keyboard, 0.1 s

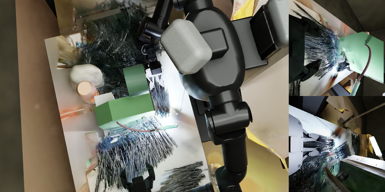R 67 1697 303, 17 67 -72, -97 0 -24, 12. L -43 1631 -38, -21 67 72, 96 1 28, 92. Camera 1739, 0 99 17, 100 0 0

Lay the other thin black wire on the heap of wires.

R> d1 r2
